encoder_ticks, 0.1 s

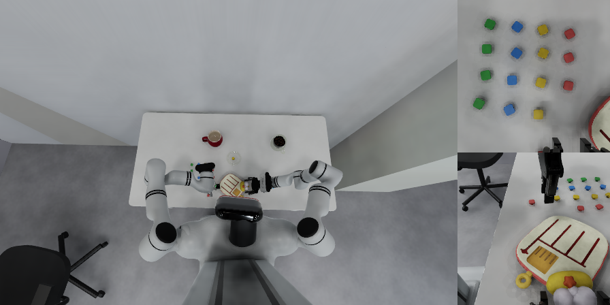R joints 56 89 -32 67 58 39 -172, 235 -87 26, 2 70 -71, 100 -4 0, 62. L joints -60 -96 163 97 124 66 80, 222 113 50, 0 0 -100, 8 -100 0, 28. Camera 46 22 1264, 30 -1 -95, -3 -100 0
2689,3057,1681,2808,2706,2496,87,62,1364,956,3897,3148,3456,2802,2962,28

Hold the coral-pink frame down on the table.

2689,3057,1681,2808,2706,2496,87,62,1391,967,3922,3213,3499,2814,2918,27
